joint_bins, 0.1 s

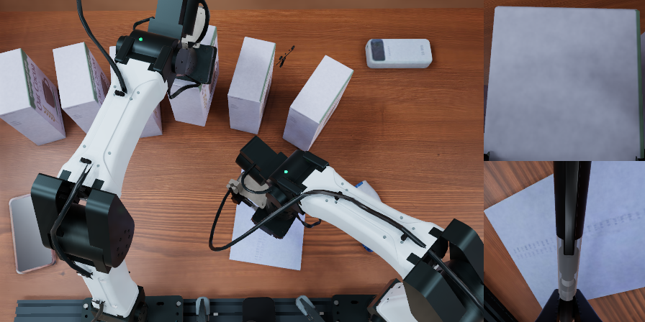R joints 46 94 63 -59 -9 -12, 179 -33 90, -11 11 -99, 83 -54 -15, 10. L joints -17 111 103 -52 -3 -2, 470 124 207, 49 -9 -86, -22 -97 -2, 61. Camera 33 26 911, 31 0 -95, -1 -100 -1

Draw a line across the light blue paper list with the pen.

123 124 120 139 115 109 0 128 128 127 128 128 128 53
